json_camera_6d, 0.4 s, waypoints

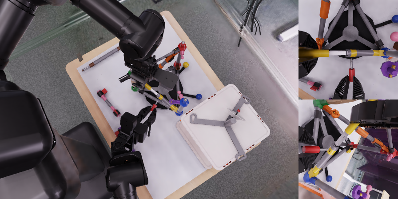R 9 46 991, 48 -58 65, 87 39 -30, 13. L -23 -63 963, 1 26 97, -50 84 -22, 15. Camera 1102, 0 -25 -97
{"right": {"position": [0.009, 0.046, 0.991], "rotation": [0.077, -0.714, -0.696, 0.872, 0.387, -0.301], "gripper": 0.013}, "left": {"position": [-0.023, -0.063, 0.963], "rotation": [0.868, 0.478, -0.133, -0.496, 0.840, -0.220], "gripper": 0.015}}

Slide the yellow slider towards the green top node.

{"right": {"position": [0.010, 0.045, 0.992], "rotation": [0.094, -0.719, -0.688, 0.871, 0.394, -0.293], "gripper": 0.000}, "left": {"position": [-0.023, -0.063, 0.963], "rotation": [0.868, 0.479, -0.133, -0.497, 0.840, -0.219], "gripper": 0.012}}
